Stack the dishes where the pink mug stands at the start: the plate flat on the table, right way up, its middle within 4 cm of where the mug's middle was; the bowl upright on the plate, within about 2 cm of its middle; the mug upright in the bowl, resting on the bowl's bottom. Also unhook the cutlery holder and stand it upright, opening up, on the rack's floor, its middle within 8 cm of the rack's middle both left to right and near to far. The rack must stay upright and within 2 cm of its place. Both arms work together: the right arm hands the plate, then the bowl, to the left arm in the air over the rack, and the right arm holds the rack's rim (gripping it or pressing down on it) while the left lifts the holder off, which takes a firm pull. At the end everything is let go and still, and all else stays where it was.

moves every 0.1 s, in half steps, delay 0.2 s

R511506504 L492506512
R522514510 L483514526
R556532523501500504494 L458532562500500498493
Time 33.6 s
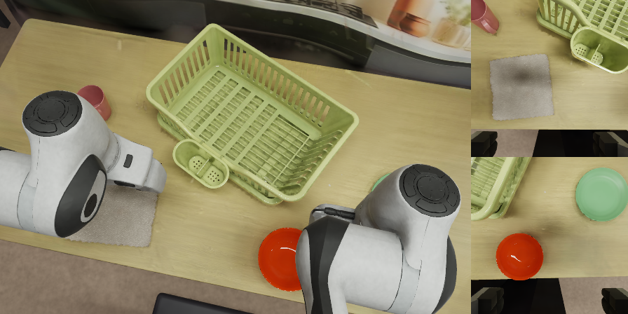C569 R551681279501600498598499478078e524594169 L438678305500600502598501480078e416594191

R589554534502500508494 L435552596498500498493
R622576546500498510493 L413572627494502499493
R642590553498498511500 L403584648492502500500
R652598562496498509492 L399592659490504502490
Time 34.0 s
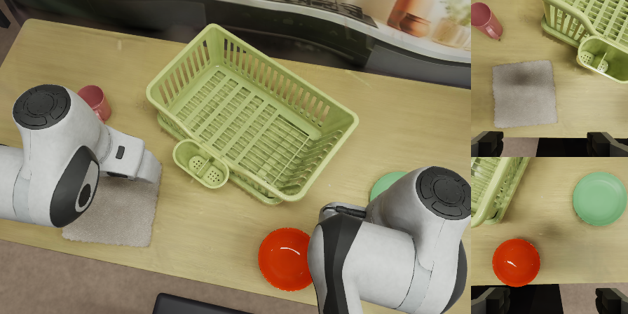C569 R559685282498600502597503477070e527592175 L432682314502600505598499481068e417592200

R655602567496496509500 L398596665490504502500
R654604571496496511492 L399598669490504502491
R653604574497498513500 L401598668492504502500
R653604574497498513493 L401598668494504499491
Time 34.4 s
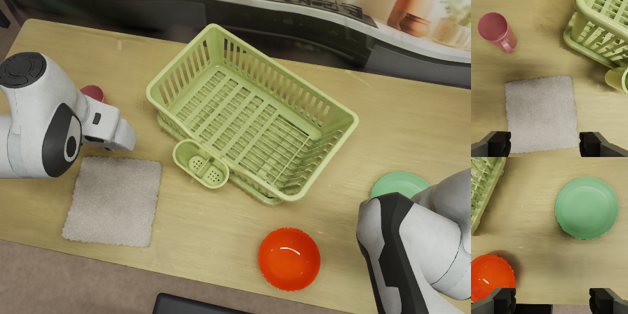C569 R580697288493600504597508478059e535588195 L417693334502600503598498481056e419589226

R655604575498498511500 L401598668494504499500
R657606575498496511492 L401598668493504497490
R657608573498496511500 L401598668495504497500
R648604569498496511493 L404594664495504497491
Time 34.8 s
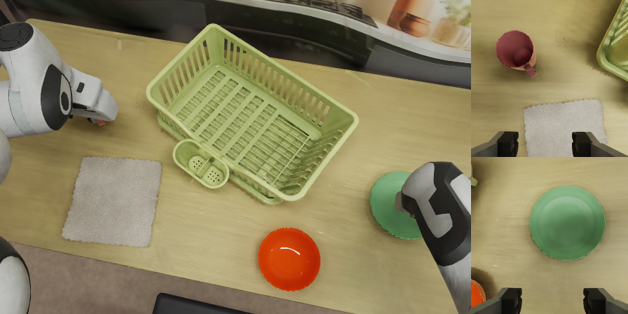C569 R601709297486599505596514478049e546592219 L402704356503600501598497480043e419594253

R639598565499496513500 L408592655493504497500
R606578555498496511500 L430574623493504497500
R577562547500496510500 L451560596493504495500
R542540534500498508500 L476538562495504495500
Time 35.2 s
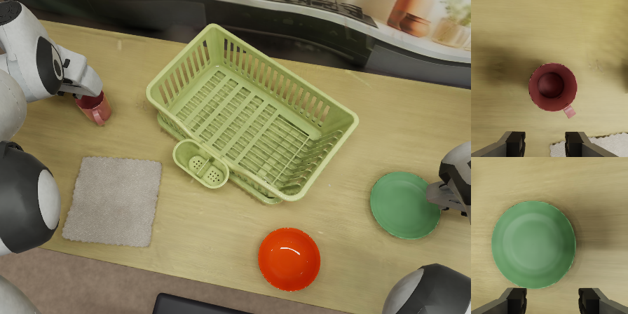C569 R622721304483598505596518478041e556601237 L388715376502600501598498480032e417605274

R520524524501498506500 L491522537495504495500
R508514517 L498512521497502495500
R502508510 L500508510497502495500
R501508506501498506500 L501508506497502495500
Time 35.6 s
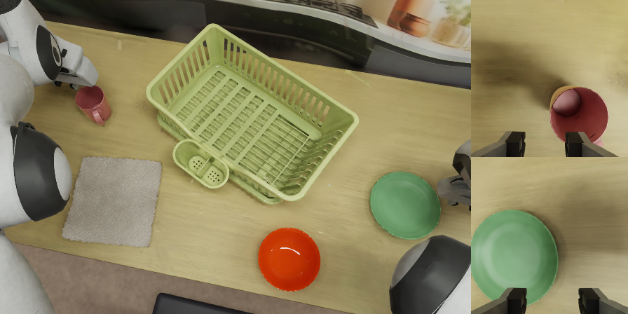C569 R627725308482598504596518479041e560606243 L385719383502600500598498480032e415613282

R501508504501498506500 L501510504497502495500
R503510503 L499510504
R505508503 L498508502
R503506503 L498506502
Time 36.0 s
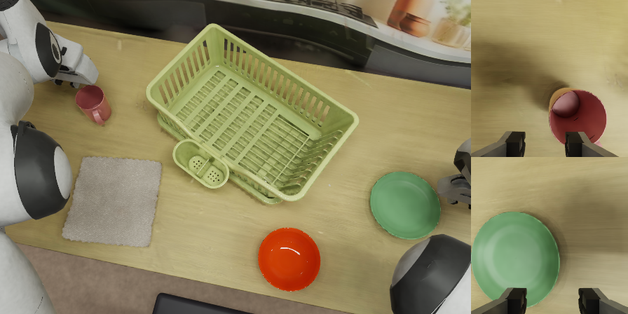C569 R627725308480598505596520480041e561607244 L386719384504600499598496479032e415613283

hold
hold
hold
hold
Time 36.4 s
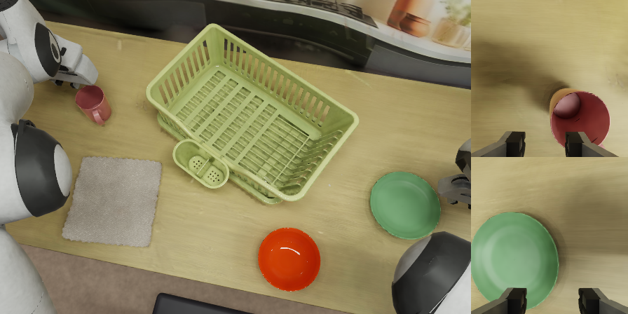C569 R627726309480598504596521480041e562608244 L385720384505600498598495479032e415614283

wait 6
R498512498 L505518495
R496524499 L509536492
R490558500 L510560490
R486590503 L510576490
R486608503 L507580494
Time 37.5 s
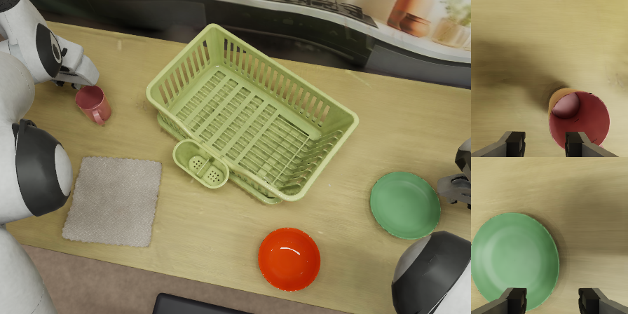C569 R626728309479598504595522480041e562609246 L386723383505600497598494479032e415616284

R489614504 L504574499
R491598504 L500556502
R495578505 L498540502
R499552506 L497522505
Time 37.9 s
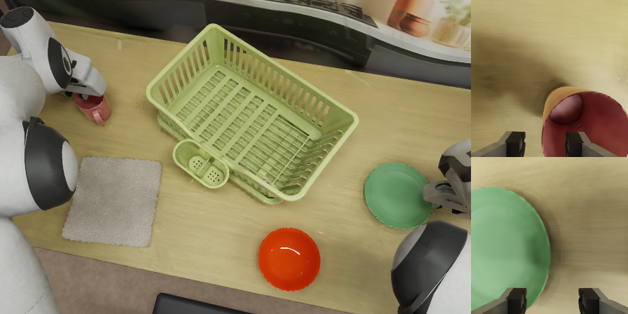C569 R623743309478597504595522479041e565614250 L387734382505600496598494479032e415619287

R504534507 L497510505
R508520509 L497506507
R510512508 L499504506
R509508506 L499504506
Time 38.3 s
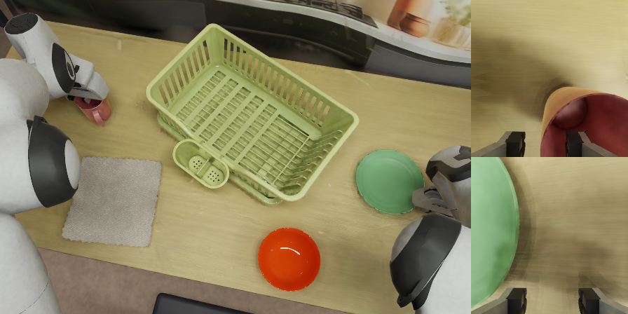C569 R622749309478597503595522479041e566618253 L387736382505600496598494479032e414620288

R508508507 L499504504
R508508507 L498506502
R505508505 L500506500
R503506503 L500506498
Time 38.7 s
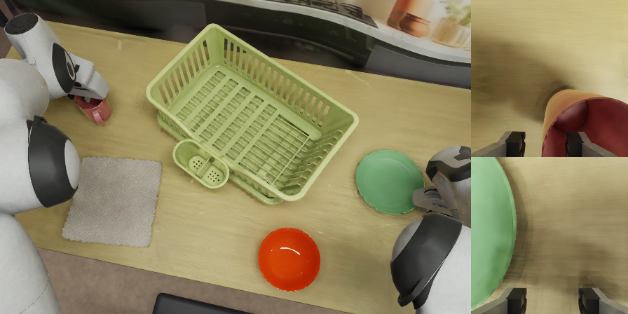C569 R623749309479598504595522480041e567618253 L387736383505600498598495479032e414620288

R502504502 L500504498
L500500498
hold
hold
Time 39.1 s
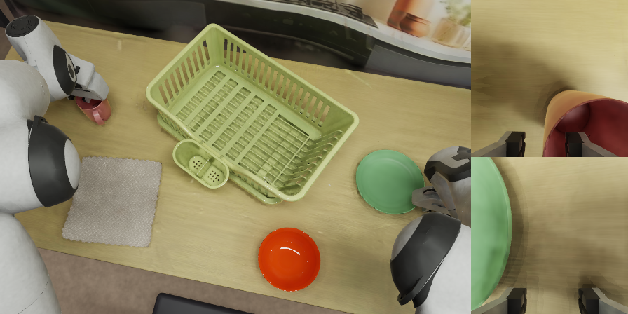C569 R623750310480598504596521480041e567619253 L387737383505600498598495479032e414621288

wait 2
R502486500
R504472499
R505448503
R504424507
R485426534
R467438558
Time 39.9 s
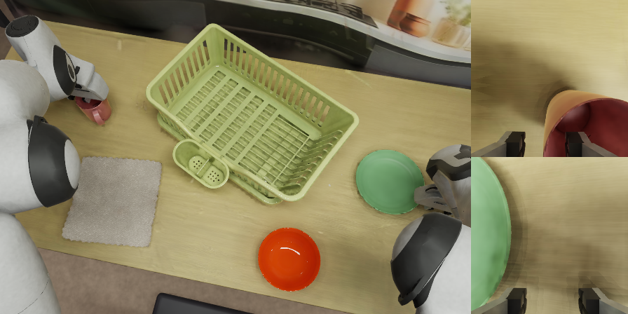C569 R625747312480598506596521480041e566618253 L387737383505600498598495479032e414621288

R455466569494502501500
R450494570492500500500
R459520546490500500500
R472540524490502500500
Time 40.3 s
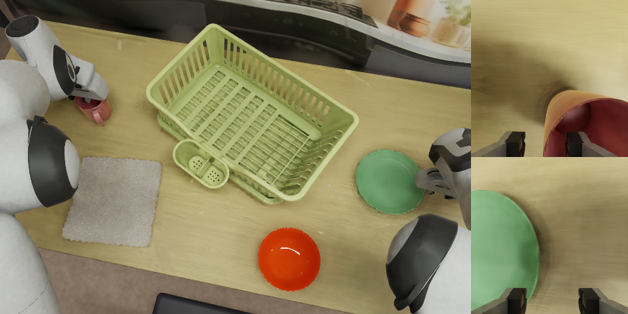C569 R620740322479597509596522481041e564617253 L387737383505600498598495479032e414621288

R487552507489502498500
R496554499491502498500
R498542500493502497500
R498530502495502497500
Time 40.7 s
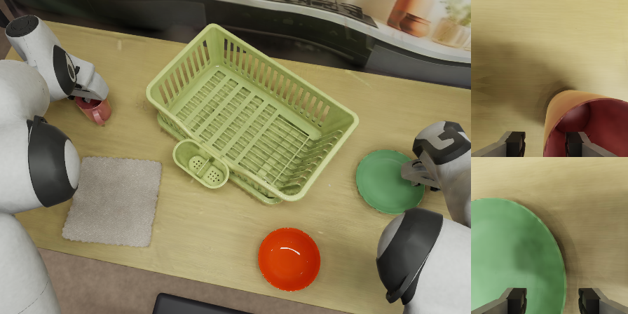C569 R616746325478597506596522481041e564620256 L387736383505600498598495479032e414621288

R501516504
R501504504
hold
hold
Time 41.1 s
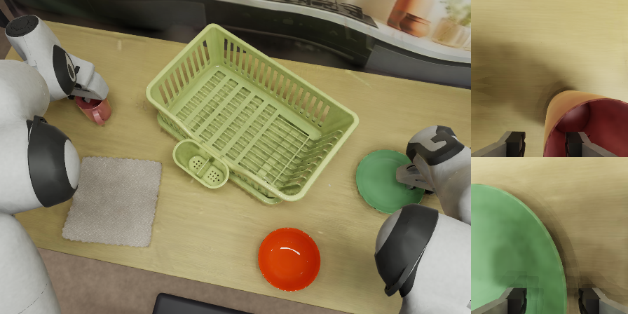C569 R615750325479598505596522481041e564623258 L387736383505600499598495479032e414620288

hold
hold
hold
hold
hold
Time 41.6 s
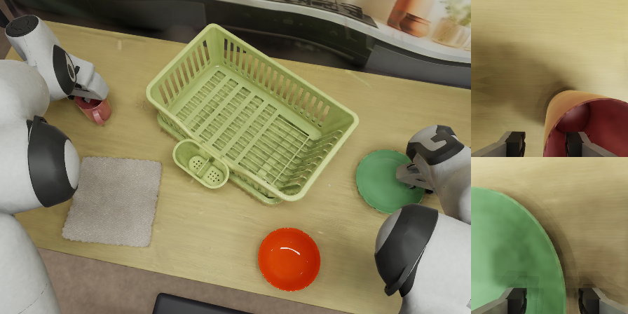C569 R616750325479598506596522480041e564623258 L387736383505600498598495479032e414620288

hold
hold
hold
R500500500500500500460 L502500500500500500467
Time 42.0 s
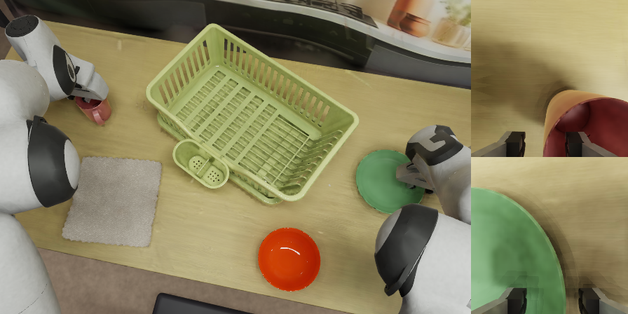C569 R616750325480598505596521480041e564623258 L387736383505600498598495479032e414620288

R500500500500500500460 L502500500500500500467
R500500498500500500474 L500500500500500500483
R499502496500500500485
R499502496500500500485
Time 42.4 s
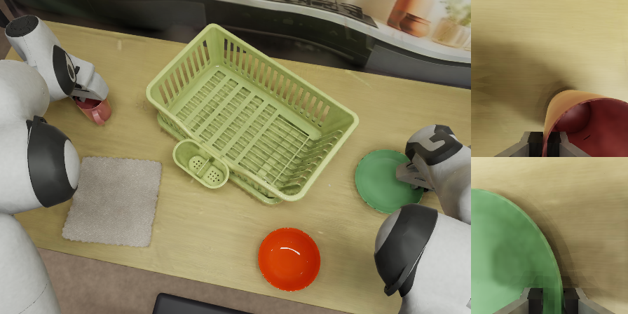C569 R616750325480598505596521480015e564623258 L387736383505600498598495479004e414620288

R499502496500500500485
R499496496501500506490 L497486497
R497490497503500514490 L494470493
R491474498507500533490 L480450474
R488456501511500551490 L465436452
R487432505518500564490 L435450414
R488414509521500571488 L411468382
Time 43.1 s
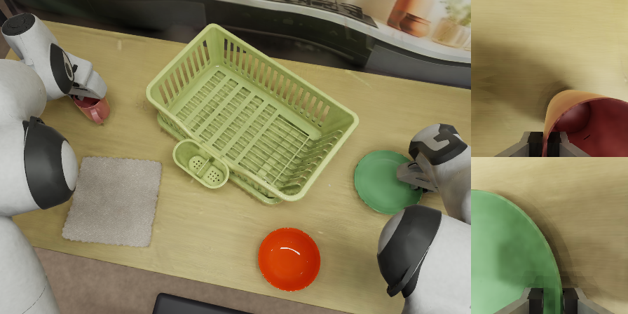C569 R614749324470595504593530479012e567623256 L386732381505600500598495479004e413617285

R484386514522500565490 L399490360
R481366518521498559492 L396502357
R474340522520498547494 L417516379
R468320523519498539495 L437526405
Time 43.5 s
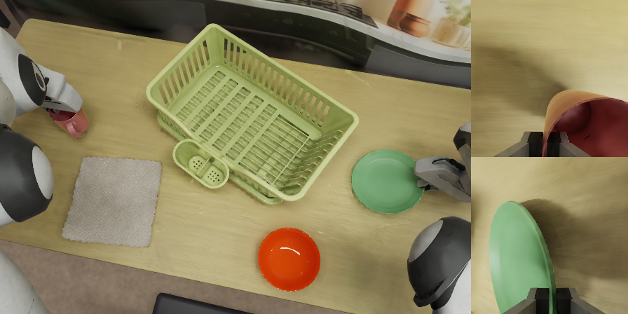C569 R613738324444582509580557479005e573622252 L373729367506600498598494479004e410610279

R463306520517498533495 L465536442
R459300517513500532495 L484546471
R448312517512502528495 L494540491
R440326517510502527495 L497536503
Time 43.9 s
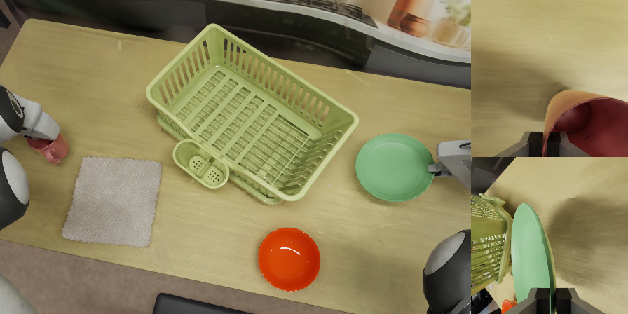C569 R609713327429569513567573484005e574617245 L363733351506600497598494479004e406607274

R421352521509502525495 L496528509
R407372524509500523495 L492520512
R387396526508500519495 L492510512502500502525
R371414528508502517495 L490500512502500502525
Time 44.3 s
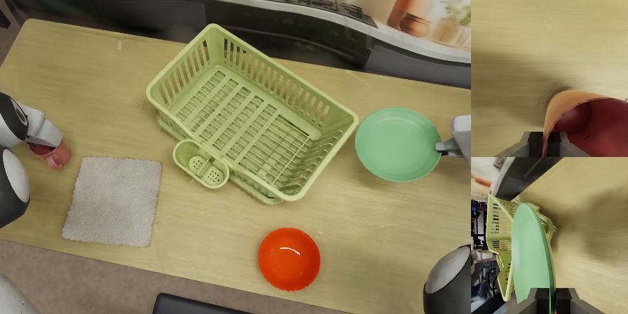C569 R600691331422561515560579486005e569610241 L363736350506600497598494479004e406608275

R349436530505502513495 L490500512502500502520
R336454535506502509495 L490500512
R326468537505502505495 L490484512
R322476538505504503495 L490468512
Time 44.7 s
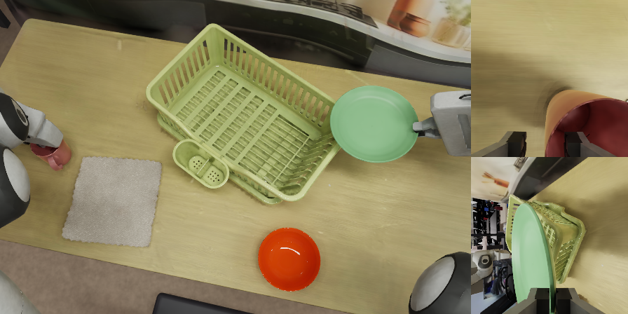C569 R581683338419556515555583488005e562605239 L363736349506600497597494479029e406608274

R324478536505504503495 L499432513
R326480535505504503495 L506404511499500496500
R330480536505504503495 L548392512495500485500
R332480536505506503495 L585390515491498477500
